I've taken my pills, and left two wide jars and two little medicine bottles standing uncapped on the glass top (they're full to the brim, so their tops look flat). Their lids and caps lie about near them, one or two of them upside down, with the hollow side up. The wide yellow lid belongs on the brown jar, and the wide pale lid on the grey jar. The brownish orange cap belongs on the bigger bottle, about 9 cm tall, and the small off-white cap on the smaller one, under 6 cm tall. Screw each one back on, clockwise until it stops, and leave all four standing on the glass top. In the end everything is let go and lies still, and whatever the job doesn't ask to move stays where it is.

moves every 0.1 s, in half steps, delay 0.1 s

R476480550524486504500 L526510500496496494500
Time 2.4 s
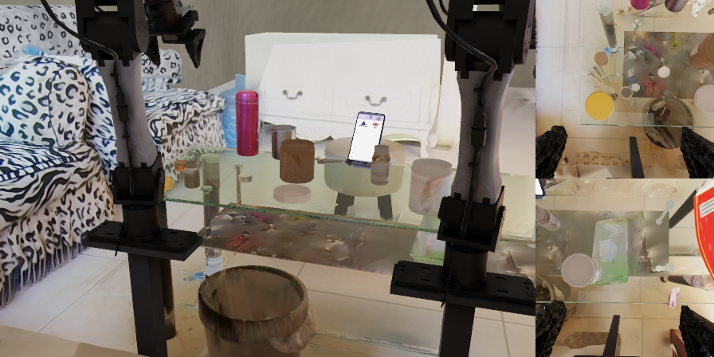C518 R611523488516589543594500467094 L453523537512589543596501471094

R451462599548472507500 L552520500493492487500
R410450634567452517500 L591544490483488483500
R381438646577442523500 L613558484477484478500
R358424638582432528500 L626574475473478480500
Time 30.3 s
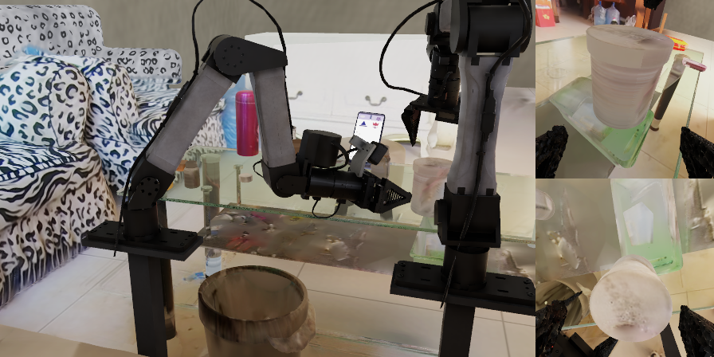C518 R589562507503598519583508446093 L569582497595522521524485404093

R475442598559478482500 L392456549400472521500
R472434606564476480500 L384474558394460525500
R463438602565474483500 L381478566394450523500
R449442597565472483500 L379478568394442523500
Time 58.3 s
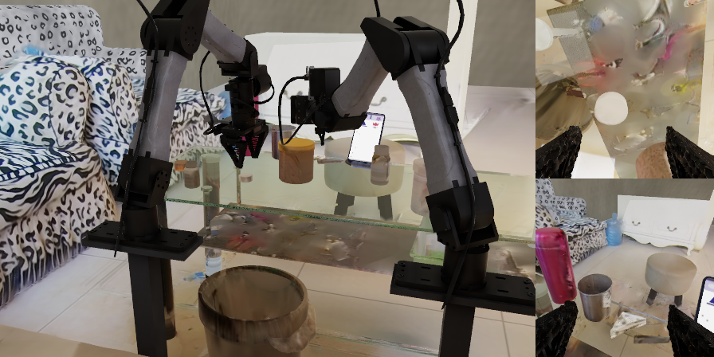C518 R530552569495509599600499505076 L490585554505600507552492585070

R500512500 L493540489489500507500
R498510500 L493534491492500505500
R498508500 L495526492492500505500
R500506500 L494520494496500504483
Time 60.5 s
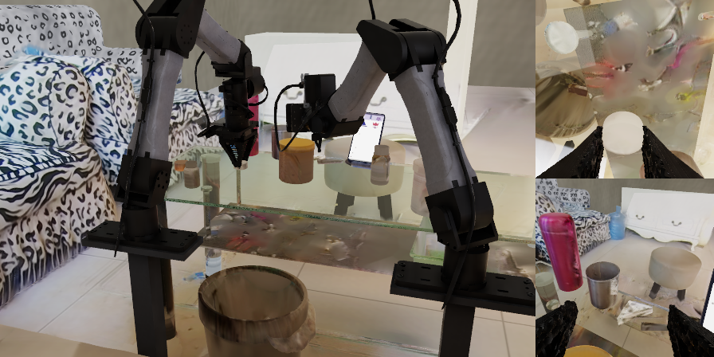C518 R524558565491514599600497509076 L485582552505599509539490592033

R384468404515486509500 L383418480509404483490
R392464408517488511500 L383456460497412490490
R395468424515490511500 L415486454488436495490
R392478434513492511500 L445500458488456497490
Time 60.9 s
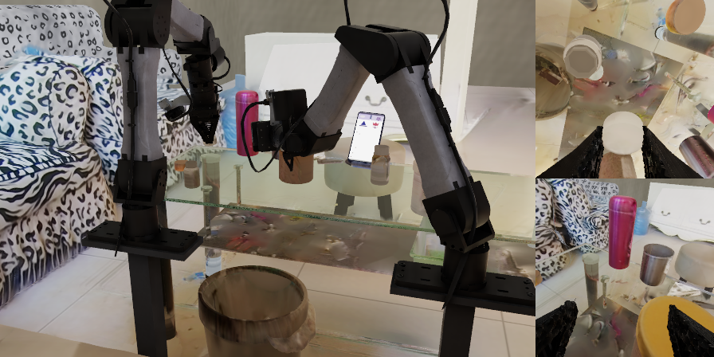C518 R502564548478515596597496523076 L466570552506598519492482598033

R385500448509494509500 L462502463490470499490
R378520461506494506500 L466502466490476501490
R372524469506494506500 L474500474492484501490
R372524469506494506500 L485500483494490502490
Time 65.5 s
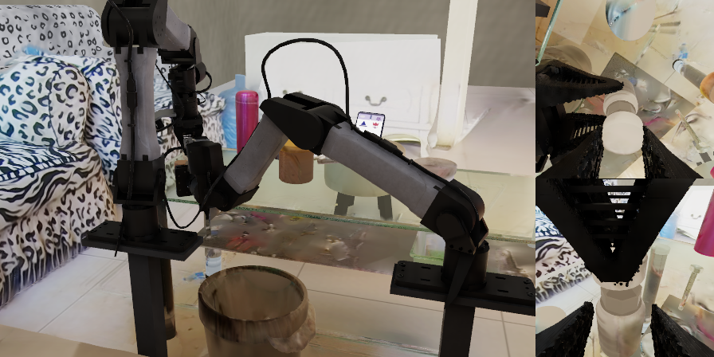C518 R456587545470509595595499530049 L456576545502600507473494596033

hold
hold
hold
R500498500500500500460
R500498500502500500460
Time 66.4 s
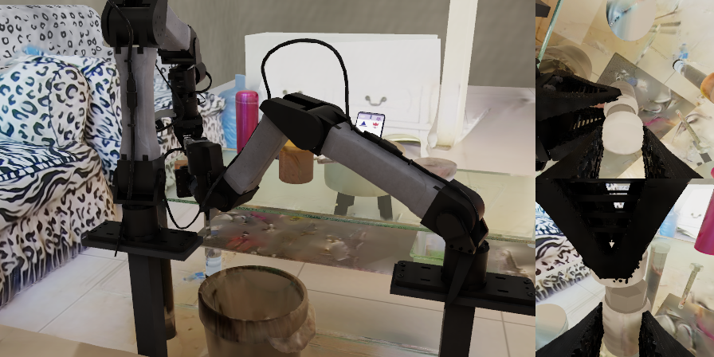C518 R456588545470510595595499530028 L456576545502600507473494596033

L502506498496500502490
L504512496494502502490
L504516496492502501490
L504522496490502503490
L504528496488502503490
L504534496486502503490
L504530500488502503490
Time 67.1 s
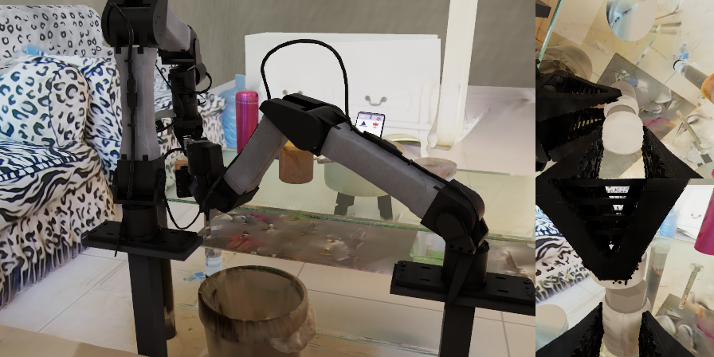C518 R456588545470509595595500530028 L456577545502600506473495596033

L504522502490502501490
L502522500490500503490
L502526498488500503490
L502526498488530503490
L502526498488558505490
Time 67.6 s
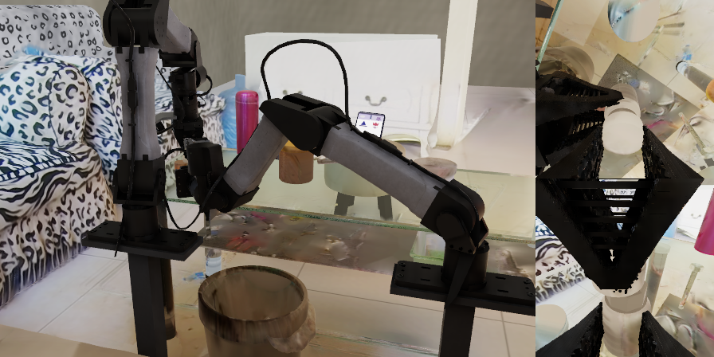C518 R456588545470509595595500530028 L456578545502600504474496596033

L500530496488582505490
L500532494486596505490
L499538488484602505490
L497544484481606507490
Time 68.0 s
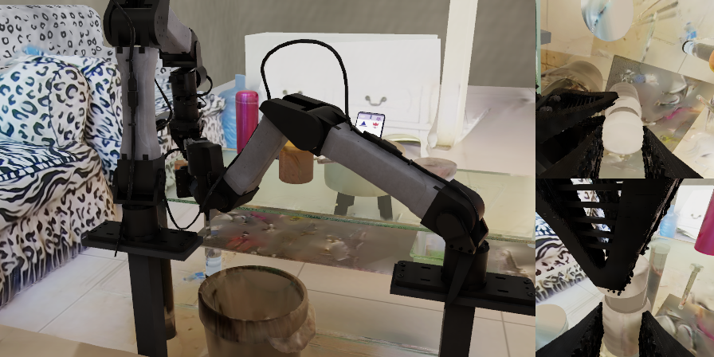C518 R456588545470509595595499531028 L457579545503600504509496600033

L493540485483606507490
L491536483485606509490
L493526483487608507490
L493524483487608507490
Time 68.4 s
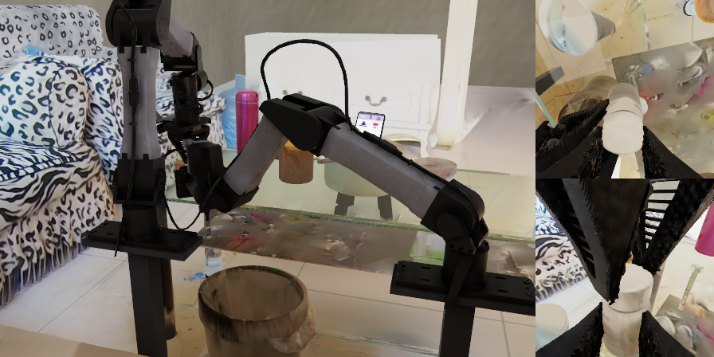C518 R456588545469509595595498531028 L457581545503600502555497583033

L493524485487608507490
L493524485487608507490
R500500500500500500490 L500500500500500500490
R500500500500500500490 L500500500500500500490
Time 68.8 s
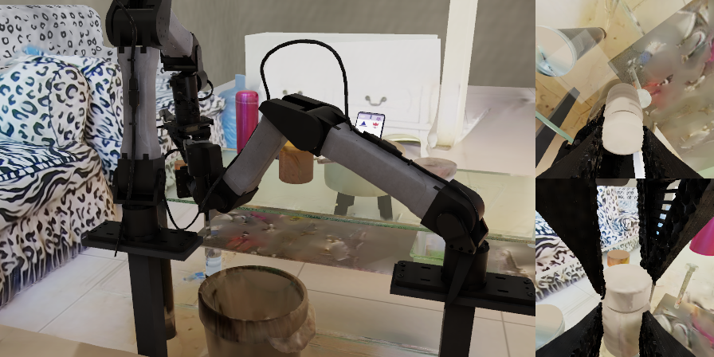C518 R457588545472509596596498528028 L458581545505600502581495558033

L498502500500494502490
hold
hold
L496508498496510506490
L496514494489522509490
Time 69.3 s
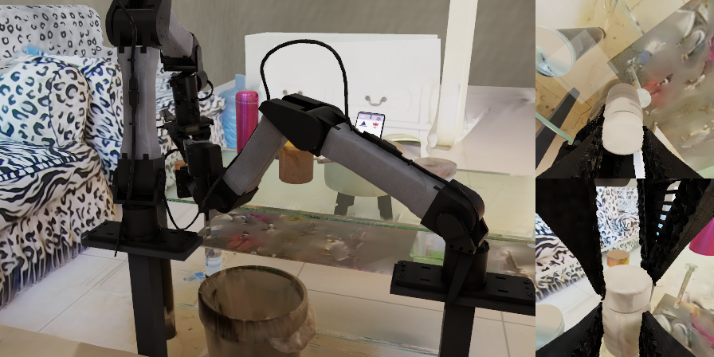C518 R457588545472509596596498528028 L458581545505600502581495559033

L497518492487532511490
R500502500 L495522488485540513490
L493520489485548513490
R500500500 L500500500500500500490
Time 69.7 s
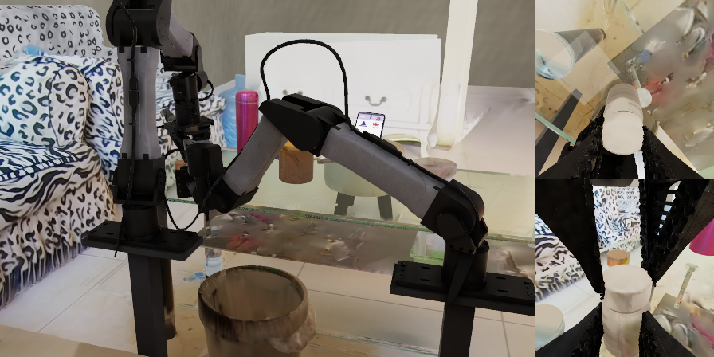C518 R457588545472509596596498528028 L458581545505600501583495556033

L500500500500500500490
hold
hold
L500510494494486506490
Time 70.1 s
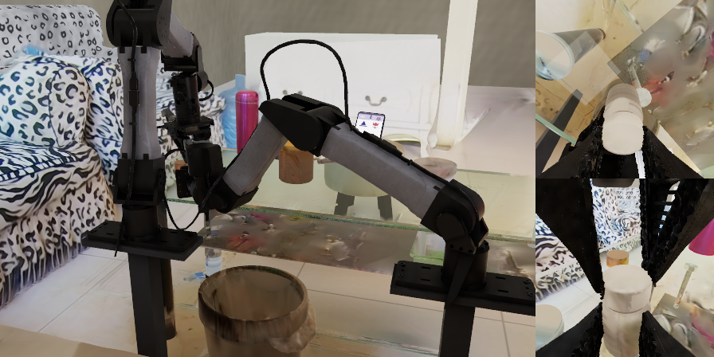C518 R457588545473509596596498528028 L458581545505600501583495555033

L499518488489470509490
R500500500 L499522486487456511490
L495526484485448513490
L497522486485444511490
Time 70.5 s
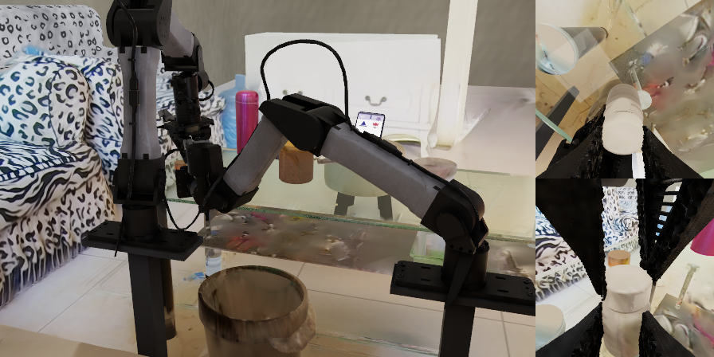C518 R457588545472509595596498529028 L458581545504600501576496565033

L497518490487442509490
L499514492489440507490
L498510494492440505490
L499514492490454505490
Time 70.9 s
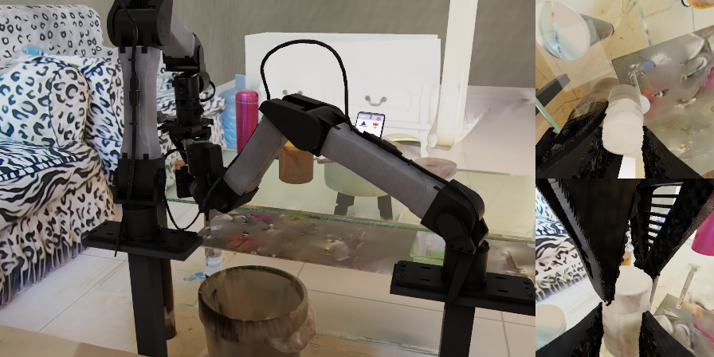C518 R456588545471509595596499529028 L458581545502600501557498582033

L499518490488470505490
L497522488488498505490
L497526484486522505490
L499526484486538505490
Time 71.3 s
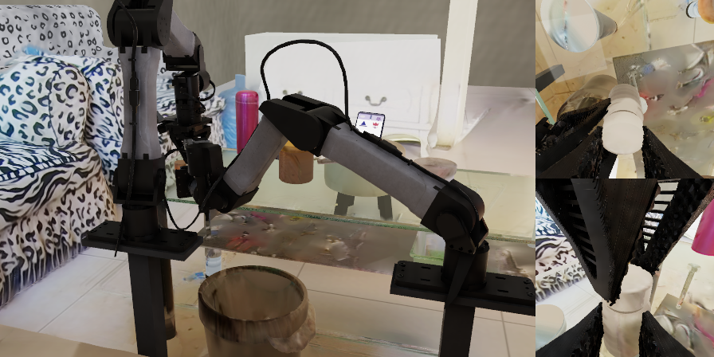C518 R456588545471509595596499529028 L458581545502600501548498588033

L499526486488550505490
L499526486488556505490
L499524486488560505490
L499524486488562505490
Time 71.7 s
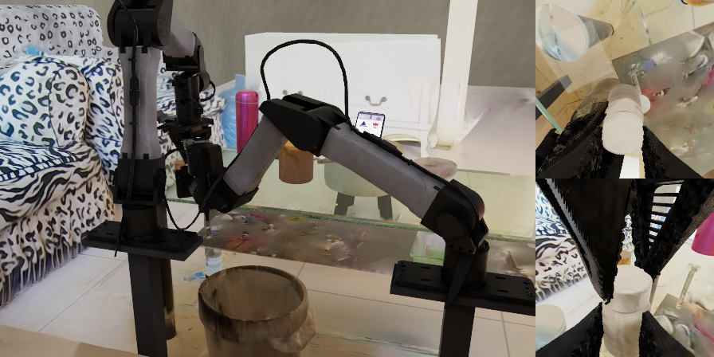C518 R456588545471509595596499529028 L458581545502600500565498576033

L499524486488564505490
L499524486488564505490
L499524486488564505490
L499524486488564505490
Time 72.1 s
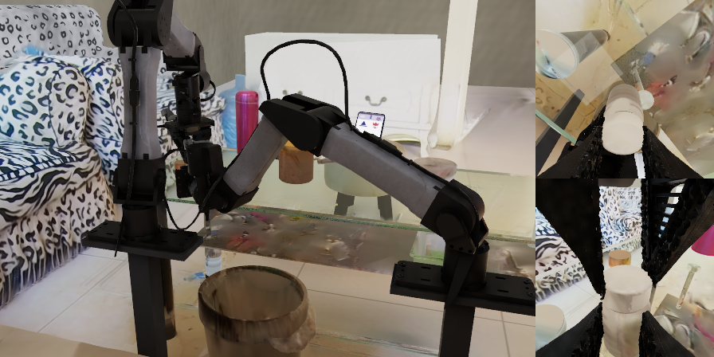C518 R456588545471509595596499529028 L458581545502600501583498555033

L499524486488566505490
L499524486488566505490
R502504498 L499524486488564505490
L501520488488564503490
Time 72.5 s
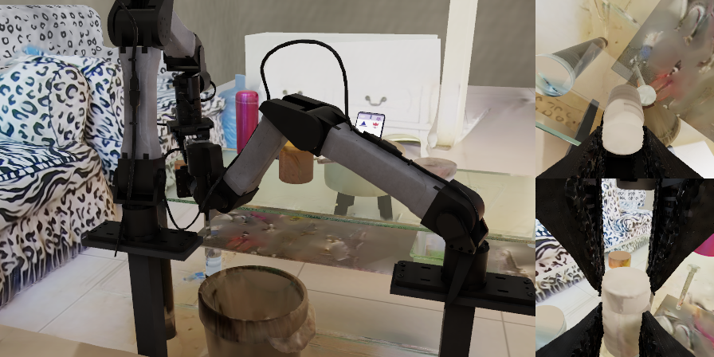C518 R456587545471508595596499529028 L458581545502600500596498529033

L501516492490564503490
L500510496492564503490
L502504502496564504490
L504504502496564504490
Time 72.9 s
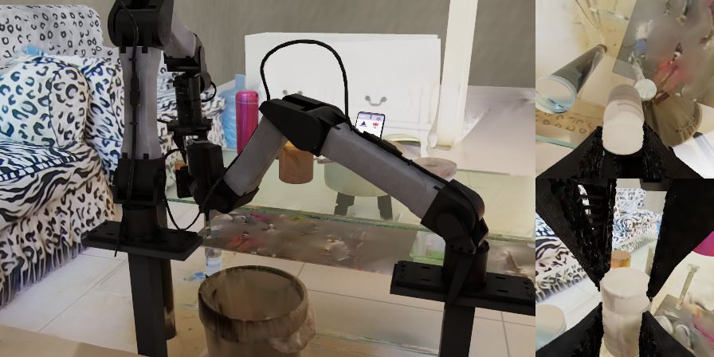C518 R457588545471508595596499529028 L458581545502600500600498500033

L504504502496564504490
L502504502496564504490
L502504502496564504490
L502504502496564504490
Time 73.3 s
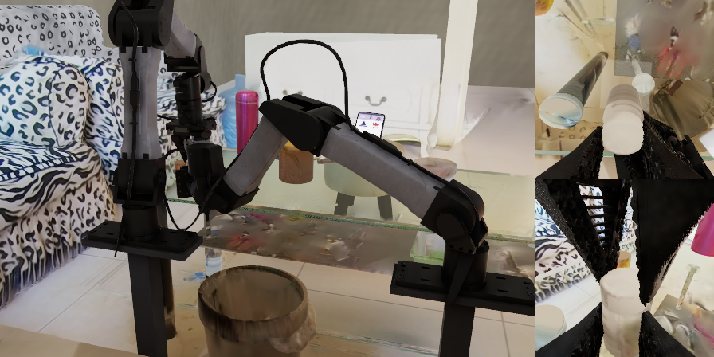C518 R457588545471508595596499529028 L458581545502600500597498476033

L502504502496564504490
L502504502496566504490
L502504502496566504490
L502504502496568504490
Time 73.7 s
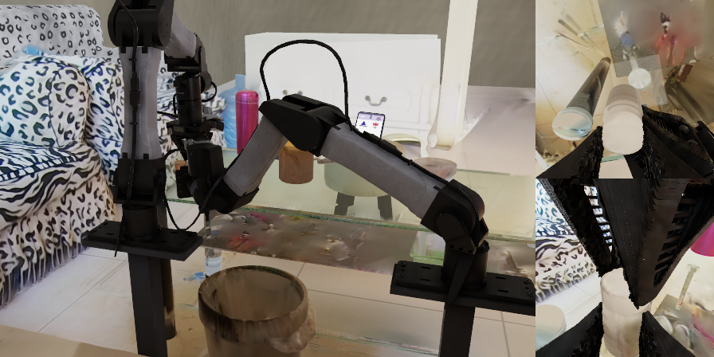C518 R457588545471508596596499529028 L458581545502600500585499447033

L502504502496570504490
R500500500500500500490 L500500500500500500490
R500500500500500500490 L500500500500500500490
hold
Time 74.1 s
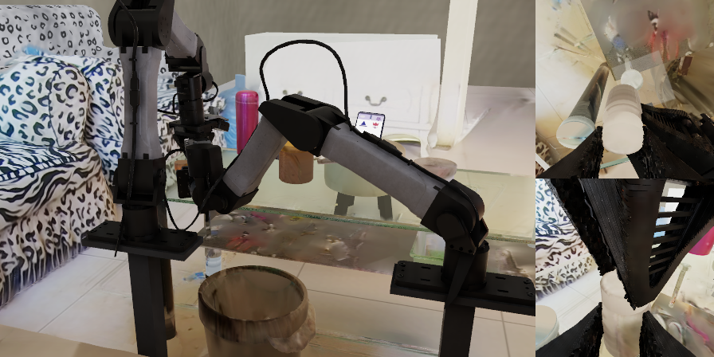C518 R458588545475508597597498525029 L459581545504600500578497438033

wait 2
L500502498500508502490
R498500500498498504490 L498504498498520502490
L498504496498530502490
R498502500 L498506496498540502490
R500500500500500500490 L500500500500500500490
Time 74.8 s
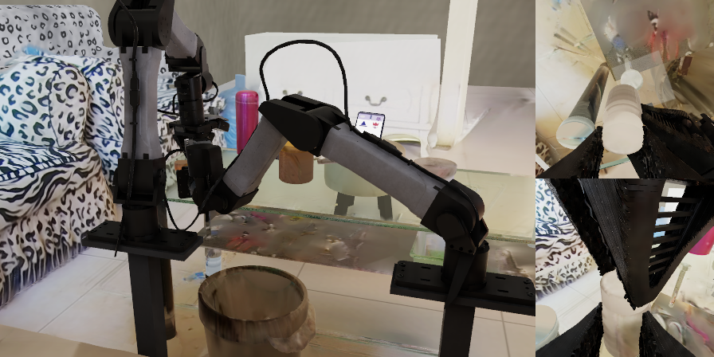C518 R458588545476508597597498525028 L459581545504600500578497437033

hold
hold
hold
R500500498 L500500500500500500517
L500500500500502500517
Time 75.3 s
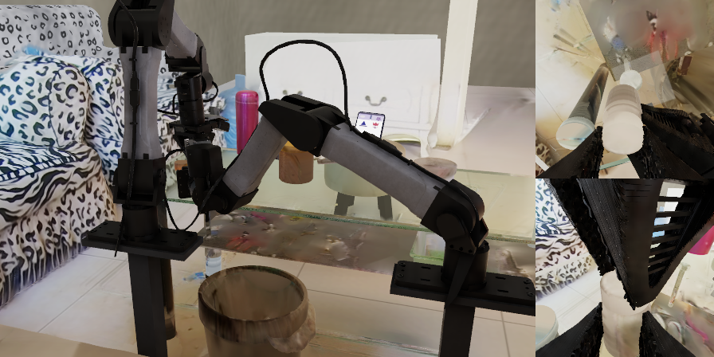C518 R458588545476508597597498524028 L460581544504600500577497437033

R500498494500500500529 L499472512510500499516
R500498496498498494529 L505444516518500495500
R501476488500498496524 L503414546529492492500
R499456482 L501394574537486489500
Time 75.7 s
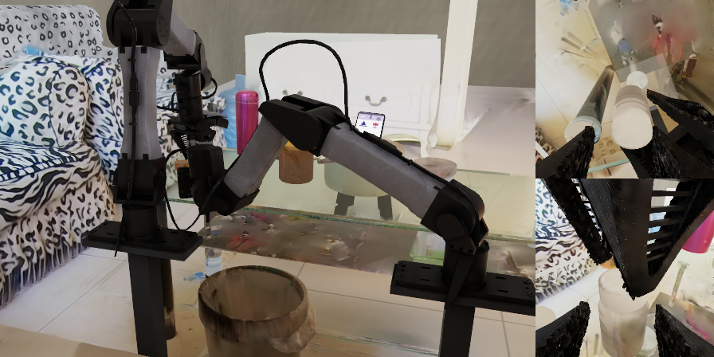C518 R459588545476507597597500524056 L459578546503600506577501437049

R496450472500494496500 L486402611535474488508
R490444467502492496500 L473418628529464488508
R480414475508480495500 L459468623513456491508
R465384482516470495500 L452522611495454492500
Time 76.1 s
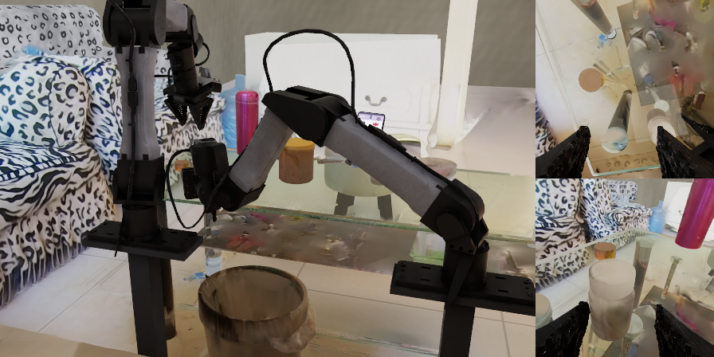C518 R463588542476512596597495524056 L455561563505596527585511448057

R459344509531450484500 L456566581480456493506
R461316535542436475500 L463576566476460494500
R500316562555426458500 L477574544478470496507
R535326573566422444500 L486570533480476497506
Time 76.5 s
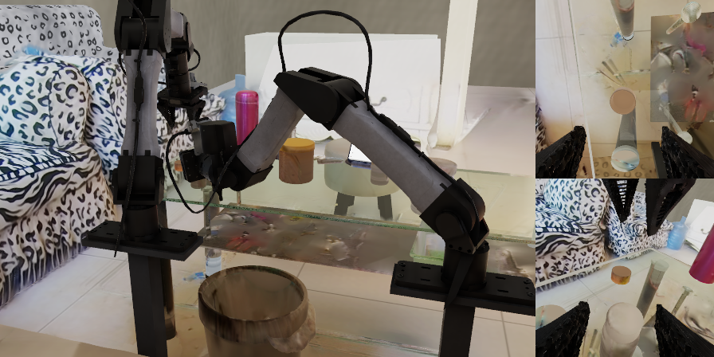C518 R460573544458508590589483543056 L447569576501598522594507466065

R560350554575420437505 L495580508476484496500
R566368525581416432505 L498588496474490496500
R573382487587414434500 L501568492480494497500
R583384462593410436500 L502546496486496497500
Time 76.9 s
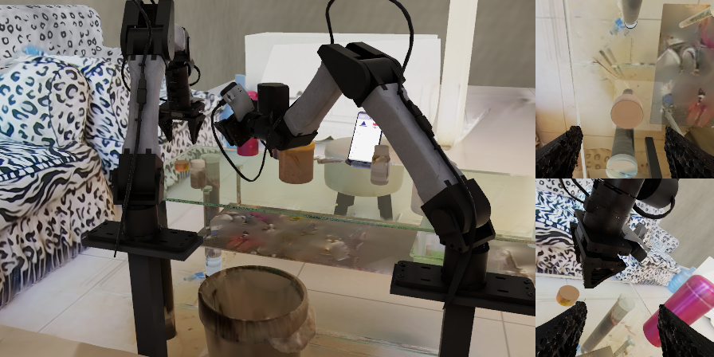C518 R477556561433503574562447558060 L446578578499599512596504472069

R599388439596412445500 L502528498492496495500
R614392424600414451500 L502524498492496495500
R619406406597418459500 L504524498492496495500
R620420396595422465500 L504524498492496495500
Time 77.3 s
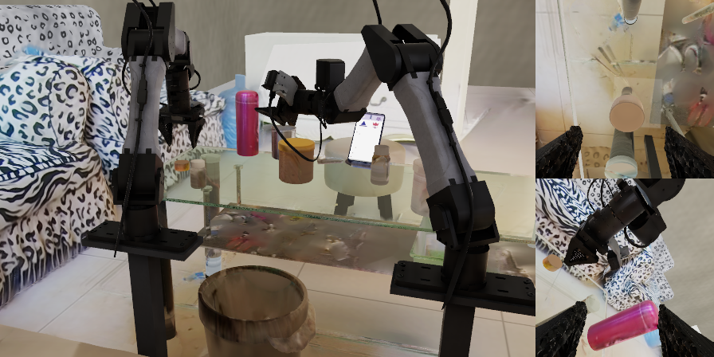C518 R500544561412500548525415547060 L445580578499599511596504473069

R606436395582432474500 L504522500492498495500
R593446398572440479500 L504516500494498496500
R566460416555452486505 L504504502
R545466435541464491505 L506494504
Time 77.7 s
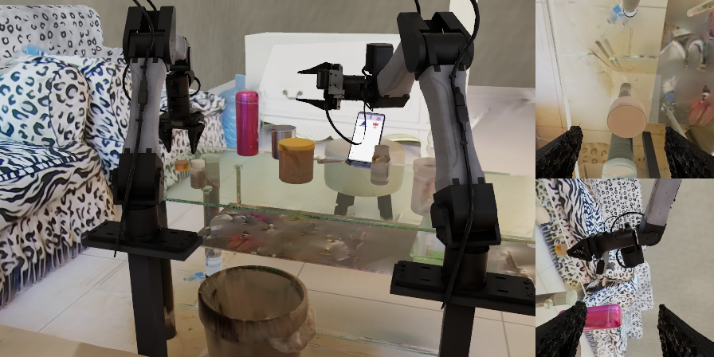C518 R521536552403500523504402518061 L445584577499600507597503474069

R519474453528474494500 L506492504
R503478464518482497500 L504494504
R494476472512486499500 L504496500
R494474477510490499500
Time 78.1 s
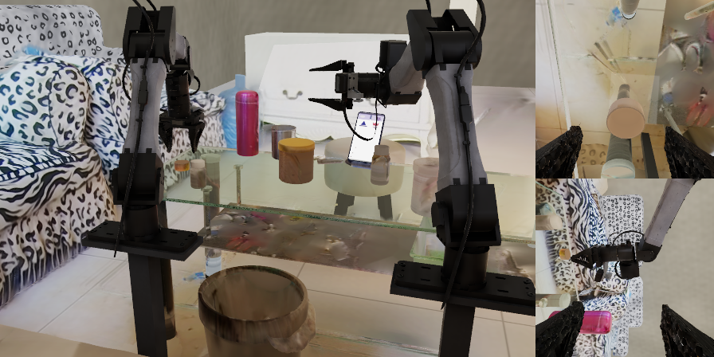C518 R526536547401500514501400508065 L446583578500600507597502475069

R493472481510492499500
R493472483510494501500
R495474488508494501500
R495482492506496500500
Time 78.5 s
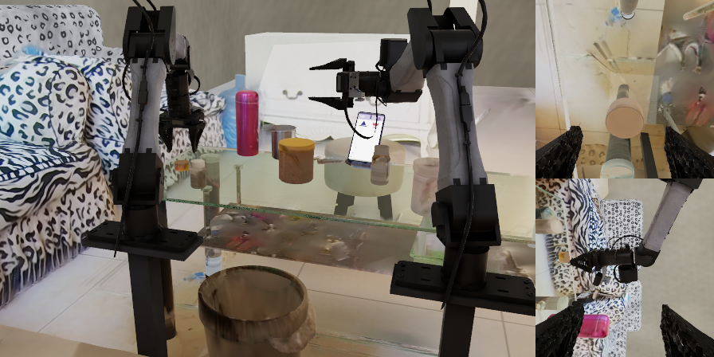C518 R526534545401500511500400505065 L446583577500600507597501474069

R496490498
R498492500
R500492502
R500492502
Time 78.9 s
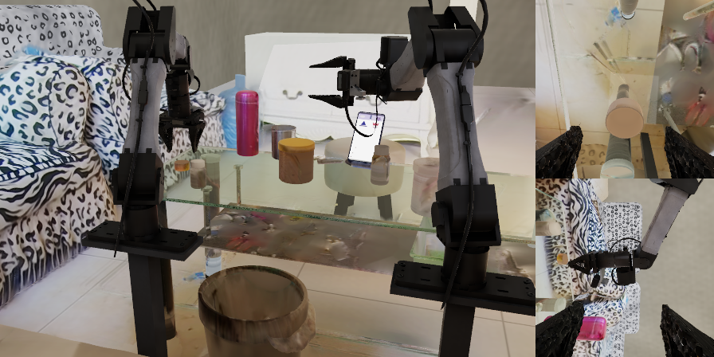C518 R526533545400500510500400504065 L446583577500600507597501474069

R500492502
R500492502
R500494502
R500496502
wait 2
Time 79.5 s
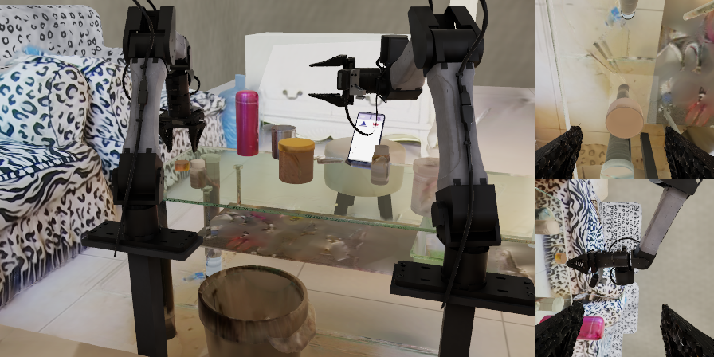C518 R526533545400500510500400503065 L446583577500600507597501474069

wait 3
L496514496496500502500
L493528491492500501500
L493542487488500501500
L493554483484500501500
L493560483482500501500
L493562481482500501500
L493550485486500501490
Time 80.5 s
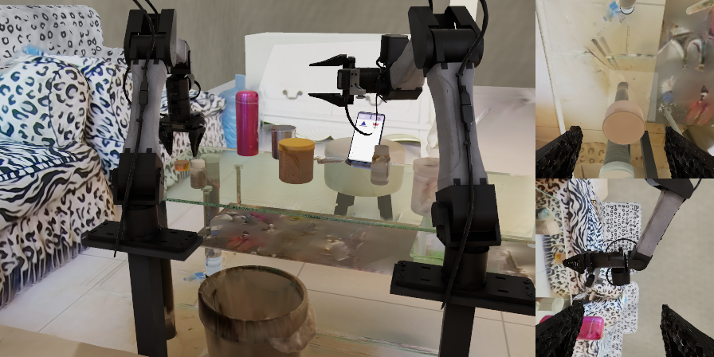C518 R526532545400500510500400503065 L446587577500600504597501474069

L493538487490498501490
L493530487492498501494
L493530487492500501500
L493530487492500501500
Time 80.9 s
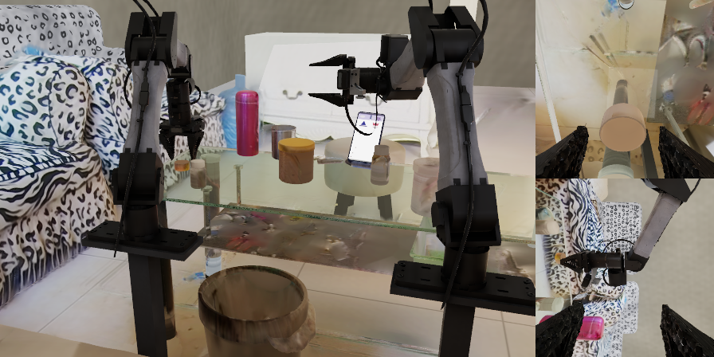C518 R526532545400500510500400503065 L446589576500600502597500474059

L493528489492500501500
L493526491492500501500
L494520496
L496508498
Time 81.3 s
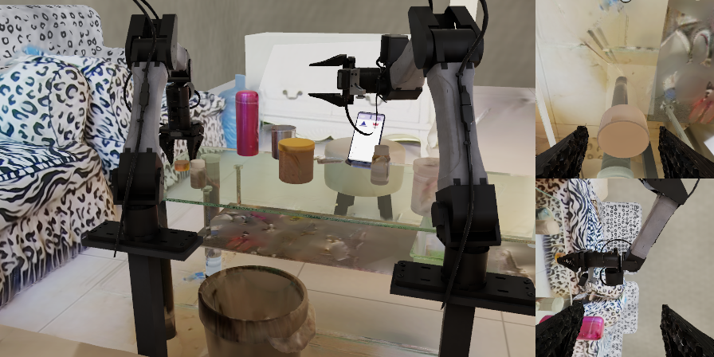C518 R526532545400500510500400503065 L445592575500600498597499475059

hold
hold
hold
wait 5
L500498500502500500460
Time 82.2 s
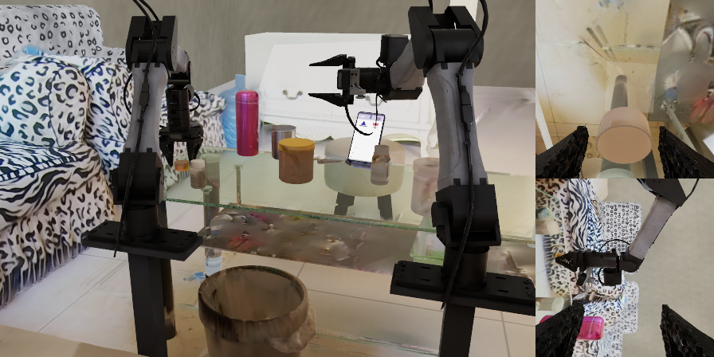C518 R526532545400500510500400503065 L445593575500600498597499475059

L500498500502500500460
L500498500502500500460
L500498500502500500461
L500498500502500500461
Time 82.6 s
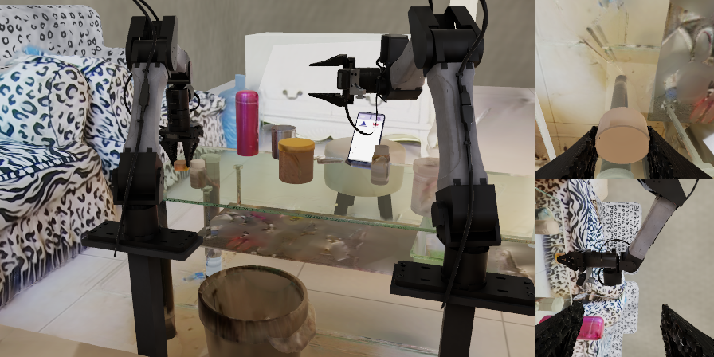C518 R526532545400500510500400503065 L445593575500600497597499475039

L500498500500500500461
R508498503496514500500 L503460512514500497490
R516496505494526500500 L506422523528500496490
R496500504494522500500 L537392539549502481490
R472510504494512500500 L566366559570504469490
